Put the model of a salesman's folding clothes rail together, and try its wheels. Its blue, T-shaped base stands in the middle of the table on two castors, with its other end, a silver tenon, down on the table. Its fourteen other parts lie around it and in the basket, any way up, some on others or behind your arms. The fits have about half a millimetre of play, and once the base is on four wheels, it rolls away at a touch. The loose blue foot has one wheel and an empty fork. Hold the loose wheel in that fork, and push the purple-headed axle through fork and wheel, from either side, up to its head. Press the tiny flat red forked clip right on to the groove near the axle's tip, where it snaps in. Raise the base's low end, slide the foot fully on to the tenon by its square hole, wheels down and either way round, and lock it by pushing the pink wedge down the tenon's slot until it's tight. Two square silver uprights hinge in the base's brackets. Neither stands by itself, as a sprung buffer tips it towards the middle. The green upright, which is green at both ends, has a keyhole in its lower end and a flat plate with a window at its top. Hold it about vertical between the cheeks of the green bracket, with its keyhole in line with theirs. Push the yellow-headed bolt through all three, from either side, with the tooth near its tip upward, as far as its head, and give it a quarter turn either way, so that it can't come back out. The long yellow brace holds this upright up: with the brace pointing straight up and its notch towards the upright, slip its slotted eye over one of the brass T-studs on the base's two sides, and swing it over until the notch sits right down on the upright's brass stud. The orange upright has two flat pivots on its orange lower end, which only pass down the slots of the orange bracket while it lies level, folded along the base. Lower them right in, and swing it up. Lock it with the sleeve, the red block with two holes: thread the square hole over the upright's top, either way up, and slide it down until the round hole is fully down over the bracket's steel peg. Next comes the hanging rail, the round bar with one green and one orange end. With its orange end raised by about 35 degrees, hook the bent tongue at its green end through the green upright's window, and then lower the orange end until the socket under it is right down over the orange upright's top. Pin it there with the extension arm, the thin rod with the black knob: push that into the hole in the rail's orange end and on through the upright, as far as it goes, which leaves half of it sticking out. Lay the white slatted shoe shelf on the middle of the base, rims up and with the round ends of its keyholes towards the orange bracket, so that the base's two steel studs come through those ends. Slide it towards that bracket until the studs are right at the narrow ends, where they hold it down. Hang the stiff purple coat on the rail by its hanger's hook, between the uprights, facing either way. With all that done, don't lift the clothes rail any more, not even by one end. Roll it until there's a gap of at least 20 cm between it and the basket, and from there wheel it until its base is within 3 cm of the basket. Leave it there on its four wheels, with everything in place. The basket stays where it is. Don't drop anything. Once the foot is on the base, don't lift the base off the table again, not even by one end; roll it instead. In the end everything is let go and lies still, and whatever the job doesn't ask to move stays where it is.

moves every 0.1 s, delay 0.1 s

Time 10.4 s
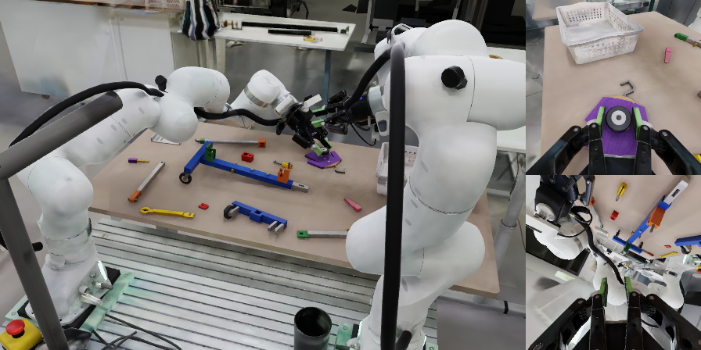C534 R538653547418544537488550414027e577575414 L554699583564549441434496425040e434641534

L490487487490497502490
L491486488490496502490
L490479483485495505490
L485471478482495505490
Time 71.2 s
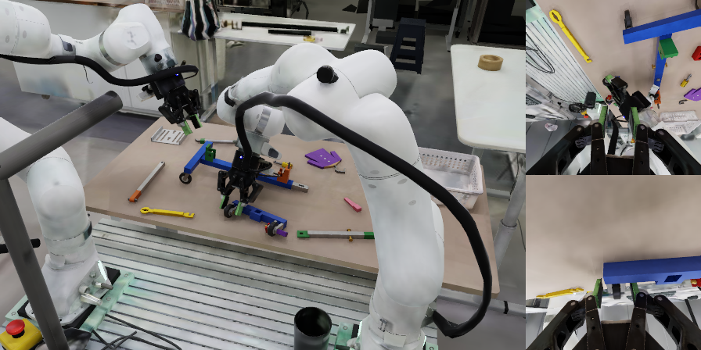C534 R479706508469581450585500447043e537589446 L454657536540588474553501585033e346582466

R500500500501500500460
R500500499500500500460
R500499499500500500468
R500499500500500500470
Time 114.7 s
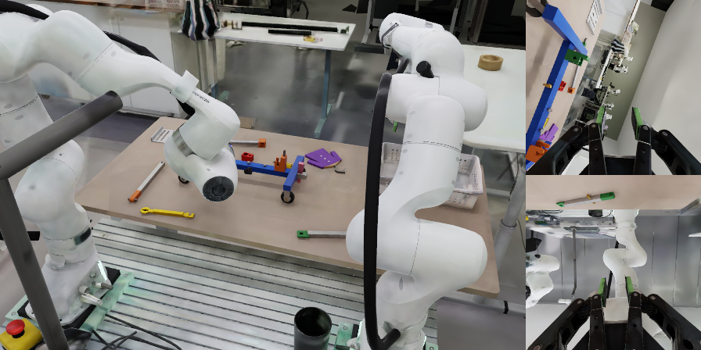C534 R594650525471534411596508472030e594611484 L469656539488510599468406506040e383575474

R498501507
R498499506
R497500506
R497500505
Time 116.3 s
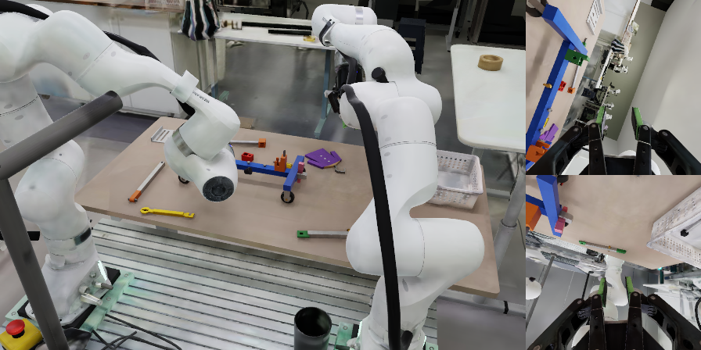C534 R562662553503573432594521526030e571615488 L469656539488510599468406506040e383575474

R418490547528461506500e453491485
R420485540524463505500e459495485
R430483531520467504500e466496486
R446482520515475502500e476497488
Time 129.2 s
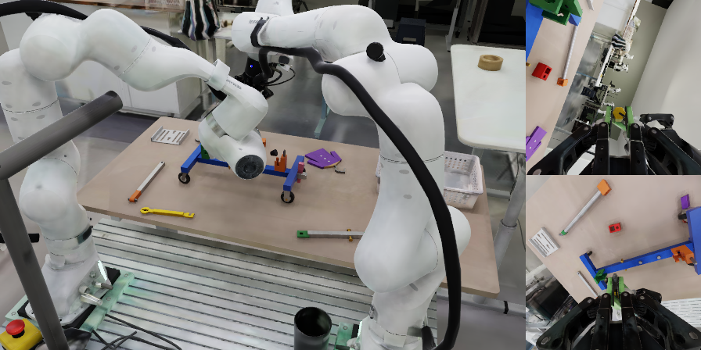C534 R490657567476597507576523439007e556585454 L485657563488510599468405506019e399577481

L500500500500500500482
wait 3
R500500500500500500514
R500500500500500500514
R500500500500500500514
R500500500500500500506
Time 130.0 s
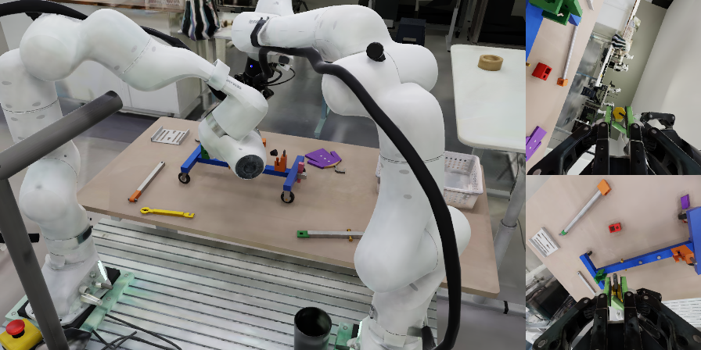C534 R490657567476597507576523439018e556585454 L485657563488510599468405506019e399577481

hold
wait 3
R500500500500500500509 L494489491
R500500500500500500509 L489479482499501501490
R500500500500500500507 L489481484
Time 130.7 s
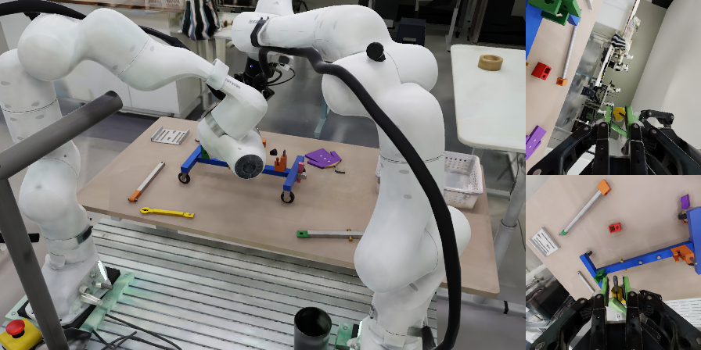C534 R490657567476597507576523439026e556585453 L484655562489510599468405506019e397577480

R503488499 L486477480
R506475498 L483472474498500501490
R510477492499496498500 L481465467
R511490488499492497500 L481468473497501500490
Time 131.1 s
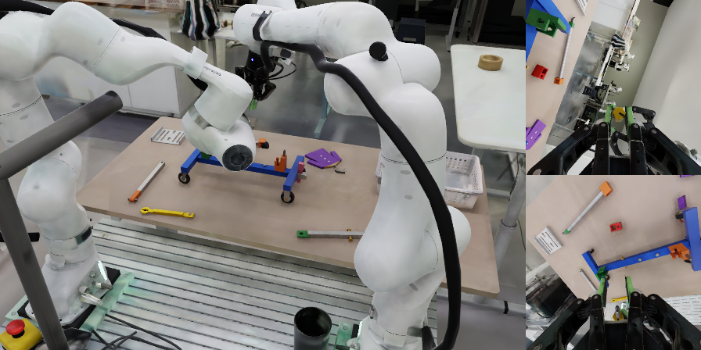C534 R491650566476597507577523440030e557584452 L479644552490512599469405508019e385575477

R510501488499490497500 L484479481
R507500493499494498500 L492489488
R510504487498491497500 L483488489497500501490
R512512480498485496500 L473489491495501502490
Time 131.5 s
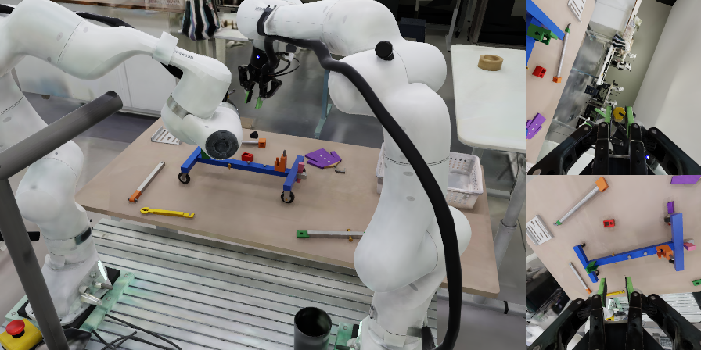C534 R495649562479598502585520450030e559583450 L473635544491515598469406511019e370575474

R515516476497483496500 L466490495493503502490
R516514477497483496500 L464498500493504502490
R516514477497483496500 L470512511494502502490
R514515477497483496500 L476516516495502501490
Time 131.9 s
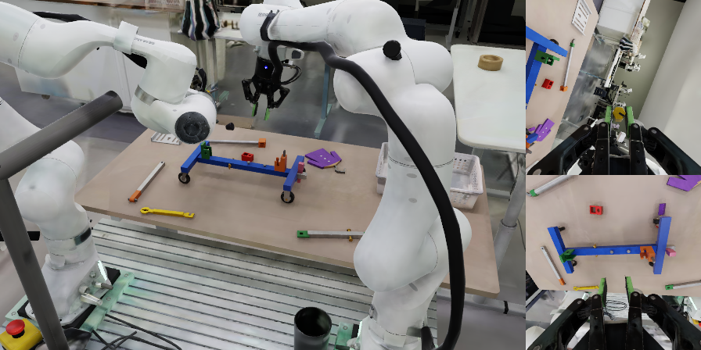C534 R501655552485599493595513473030e561581448 L460633543493524597472406521019e352579473

R515514476497482496500 L485519520497502501490
R516513477497482495500 L488521524
R516514478498483495500 L490522524499501500490
R515515477498483496500 L491522524
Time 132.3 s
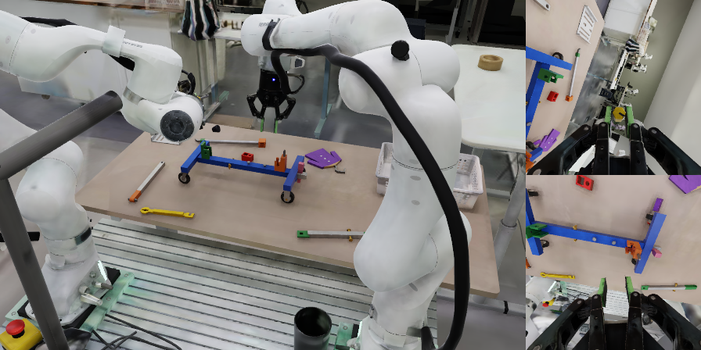C534 R507662542493599486600506499030e563580444 L453642552495528596474407526019e345582473

R515514477497483496500 L491521524499500500490e504498494
R515514477497483495500 L491522524499501501490e507497494
R514514478498482495500 L492522523
R514514477498482496500 L491520523499501500490
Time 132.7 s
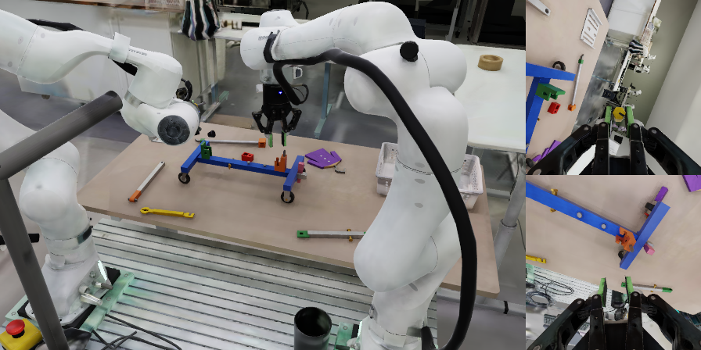C534 R513668533504598481597501525030e564579441 L449652561495530595475407528019e347581472

R516514477498483496500 L495511513
R516514478497483496500 L500502505
R515515478497483495500 L502497499
R514514479498483496500
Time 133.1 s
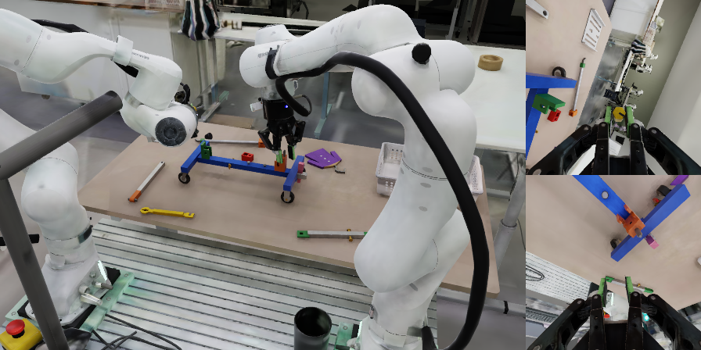C534 R519674523515597479587498550030e566577436 L448656566496531595475408529019e348580473

R515513478498482496500
R515513478498482496500
R515514478498483495500
R515515479498483496500
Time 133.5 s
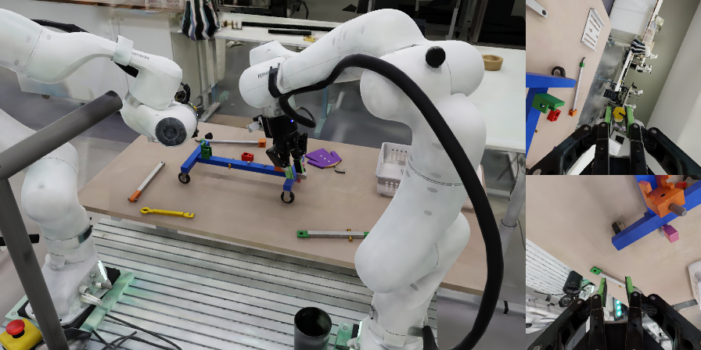C534 R525680513526594480570496571030e569576431 L448655566496531595475408529019e348580473

R515515478498483496500
R515514478498483496500
R514514478498482496500
R515514479498482496500
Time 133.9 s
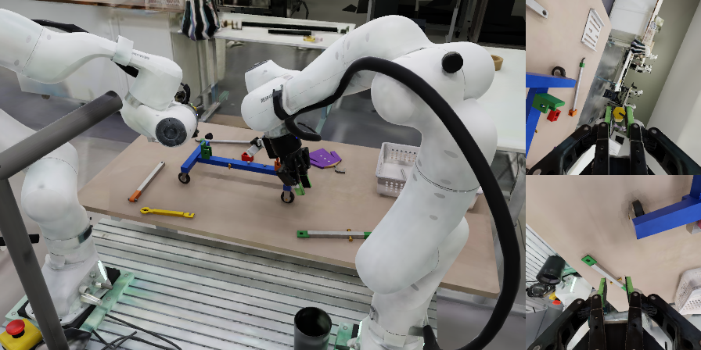C534 R531686504536592484549496587030e571575426 L448656566496530595475408529019e348580473

R515514479498482496500
R514513480498483496500
R508508488499491498500
R508506491499492498500
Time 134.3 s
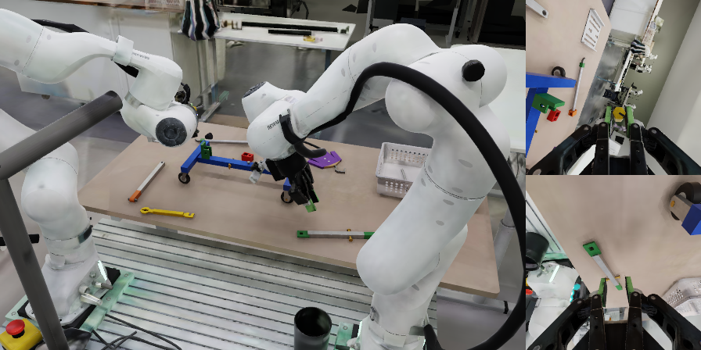C534 R536692495544589491526497597030e575575420 L448655566496530595475408529019e348580473

R508506491499490498500
R508508488499491498500
R506505491500493499500
R505503495500494498500
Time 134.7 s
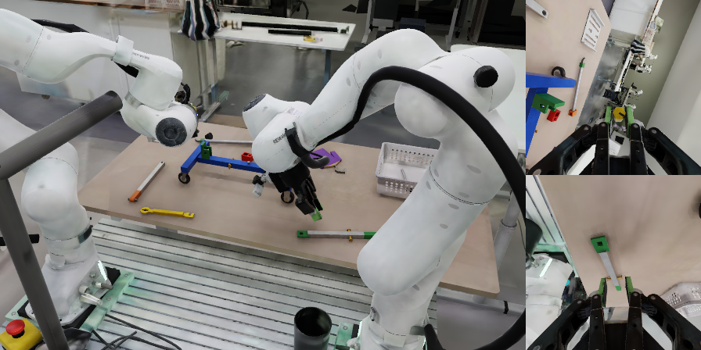C534 R539695491547588495514499599030e577575417 L448655566496530595475408528019e348580473

R504503495500495498500
R503503495500496499500
R504502496500496500500
R504503496500495499500
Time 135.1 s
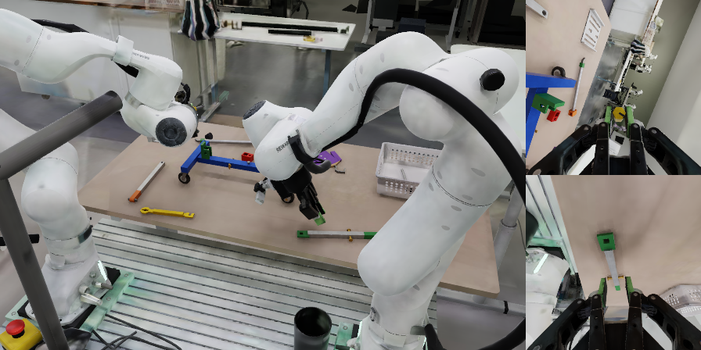C534 R541696488549587497507499600030e578575415 L448655566496530595475408528019e348580472

R503503495499495499500
R501502498
hold
hold
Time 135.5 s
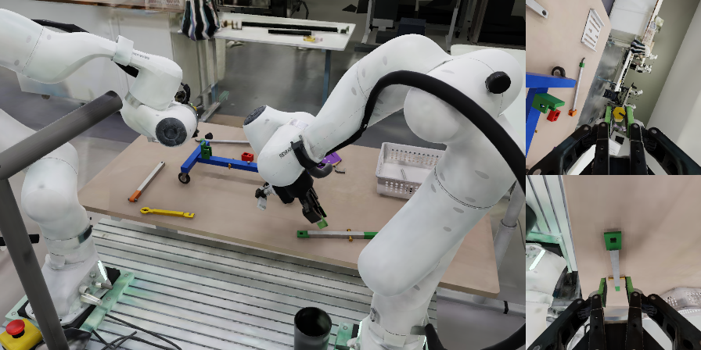C534 R542697487550587499501500600030e579575414 L448655566496530595475408529019e348580472

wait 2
R504508500
R507516500
R506515500
R504511502
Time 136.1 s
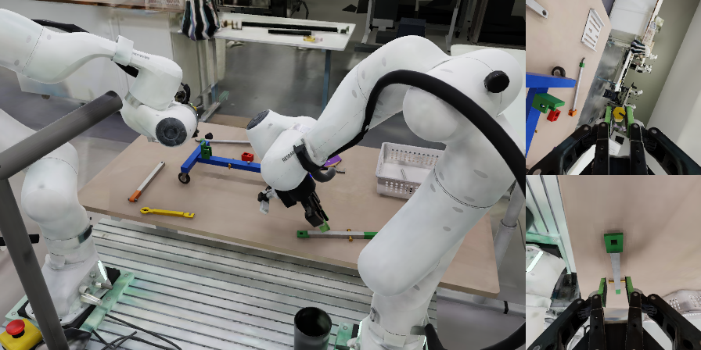C534 R543701486550587499501501600030e579575415 L448655566496530595475408529019e348580472

R503508502
R505511501
R504510501
R502506501
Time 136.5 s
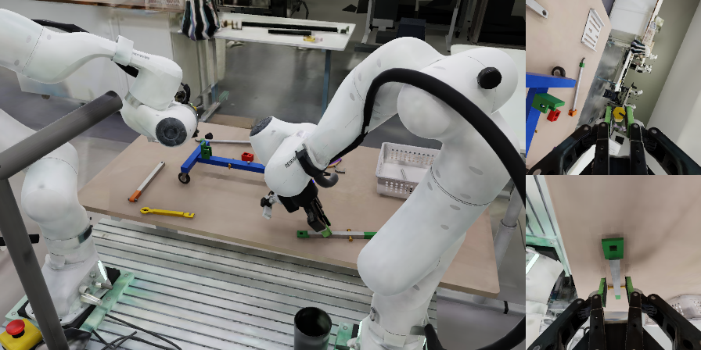C534 R545705486550587499501501600030e578575417 L448655566496530595475408529019e348580472

R502505501
R503506501
R504508501
R503506501
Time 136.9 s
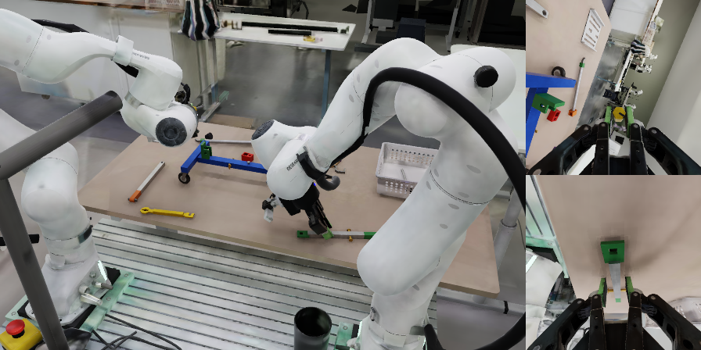C534 R546707486550587499501500600030e577575417 L448655566496530595475408529019e348580472

R502503501
hold
hold
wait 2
R500500500501501499470
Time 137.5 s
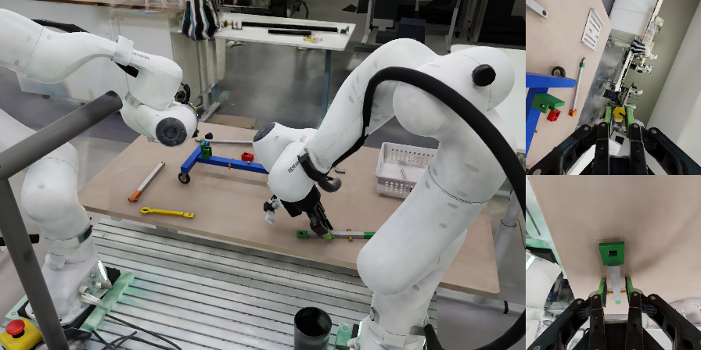C534 R547708487550587499501500600030e577575418 L448655566496530595475408529019e348580472

R500500500501500499470
R499500500500500499473
R499501500500500500482
R500501500500500500486
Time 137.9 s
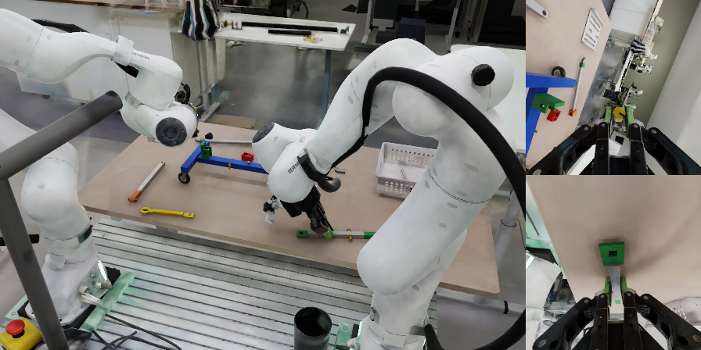C534 R547708487550586500501500600015e576575418 L448655566496530595475408529019e348580472

R500501499500500500486
R500501499500500500486
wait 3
R498489500
R496477500
R492464504500500502490
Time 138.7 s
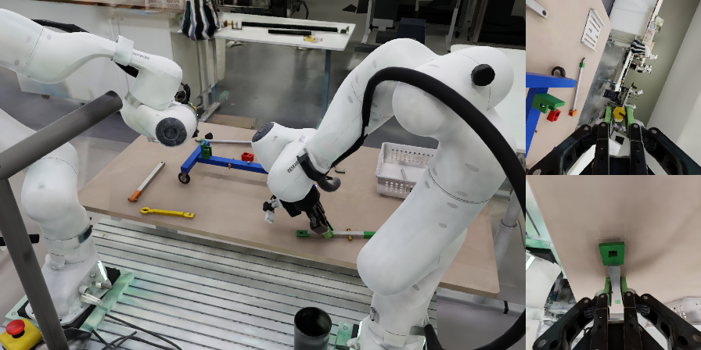C534 R546706487550586500502499600014e577575417 L448655566496530595475408529019e348580472

R490462507500501504490
R491466508500501505490
R490468509500500505490
R489466510501500505490
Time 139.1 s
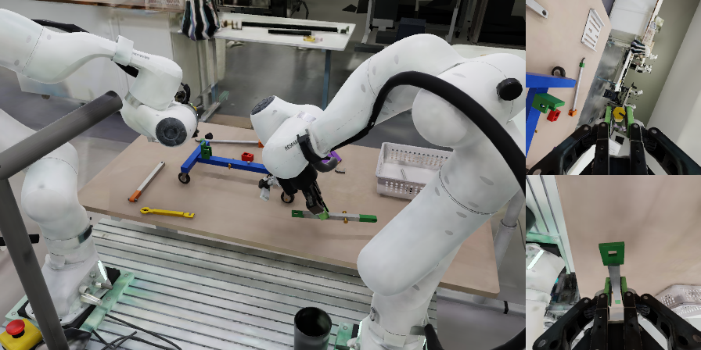C534 R542692490545589500503499600014e582575411 L448655566496530595475408529019e348580472

R489465510501501505490
R494477506
R493478505499500503490
R490473508500500504490
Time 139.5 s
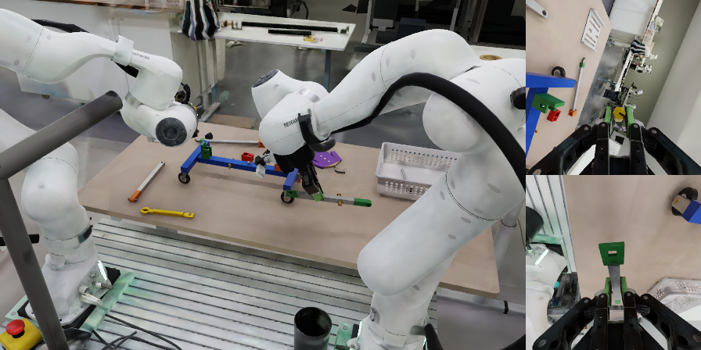C534 R538681493540592501504498600014e585576408 L448655566496530595475408529019e348580472

R488462511500501506490
R494475506500500503490
R494479505500500503490
R490474508501500504490
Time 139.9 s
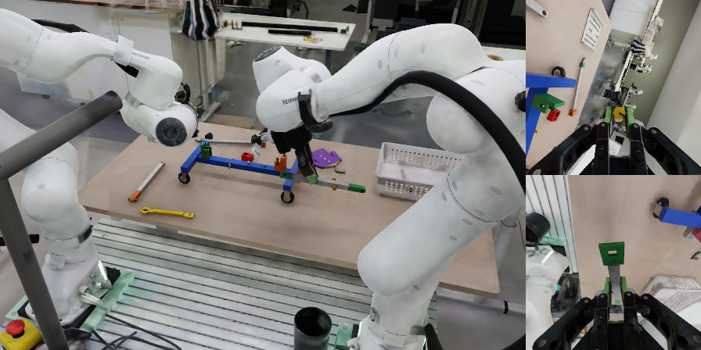C534 R534671497534594501504497600014e587576407 L448655566496530595475408529019e348580472

R488462511501501506490
R494475505500501503490
R494479505500500503490 L500500496500497499490
R491474508500500504490 L501500491499494499490
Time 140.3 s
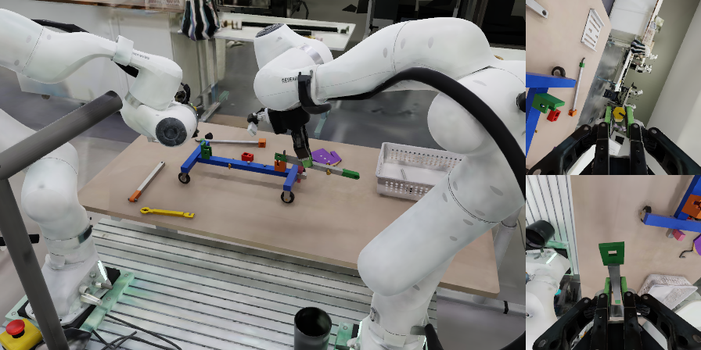C534 R531660500528596502506496600014e587576407 L448656566496531595474408529019e349580473

R488462512500500506490 L502500487500492499490
R494475506499500503490 L503500491500495499490
R491480507500501504490 L501500488500493499490
R487477510501501506490 L500499483499490498490
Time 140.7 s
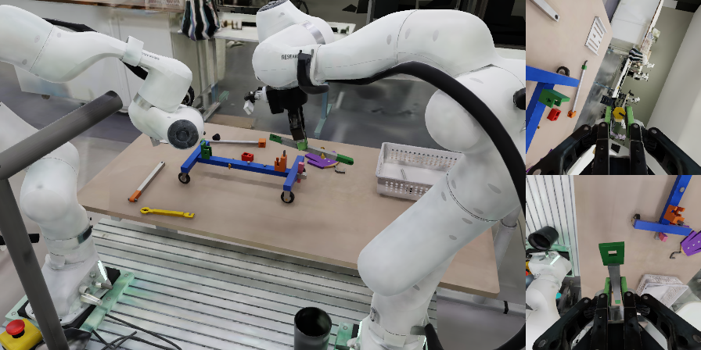C534 R527650503522597502506496600014e586576408 L448656562488531594470408527019e354578473

R484465515501501509490 L504498477500488499490
R492478508500500505490 L504500485500492499490
R488485511501500507490 L502501485500490498490
R481484515502501512490 L501501478499487497490
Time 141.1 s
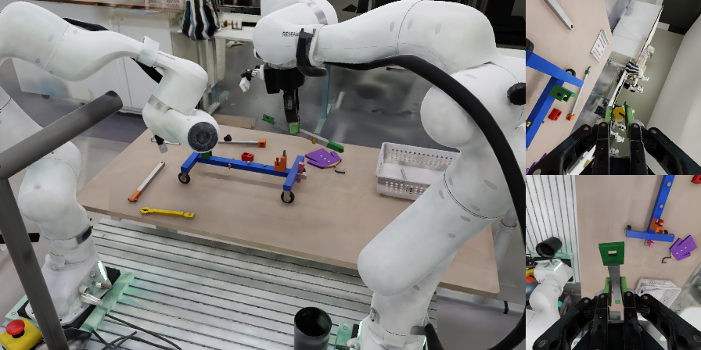C534 R521641508513599504508495600014e586576410 L449656555475533591465409523019e363576474

R484481516502501512490 L504500477500489499490
R485486515501501511490 L505508478500489499490
R477491518502502514490 L500515478499486497490
R473492524503502518490 L502522479500488498490
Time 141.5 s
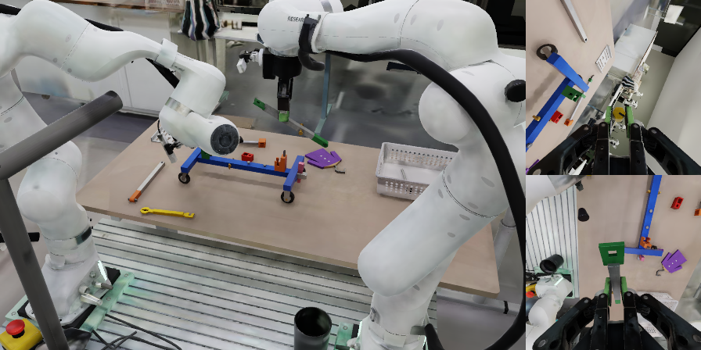C534 R513635515495600507512494599014e586576412 L450658546461535585458411517019e374575475

R476494524503501519490 L504526485501492500490
R475497522503501519490 L499531495500496500490
R474499522503502519490 L499530498
R474499523503502519490 L499530500
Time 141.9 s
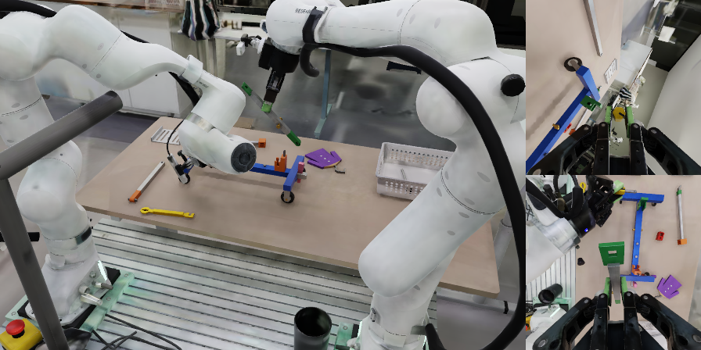C534 R503634525469594512517493598014e586575414 L451670541453535581456411513019e388575477

R474498523503501519490 L498532501
R474498522503501518490 L501531504
R473499523504501517490 L502530506
R473500523504501516490 L504522512
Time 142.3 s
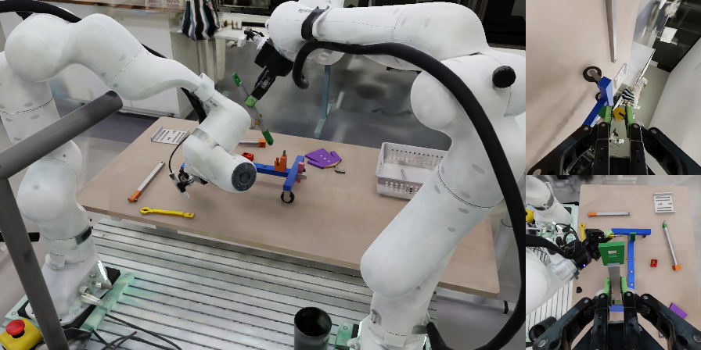C534 R492634535445582517522494597014e584575419 L451684541453536581456411513019e397577479

R474501523503501516490 L505516517
R475501523502501515490 L504506512
R474500524503501514490 L501501504
R473501524503501513490 L500497498
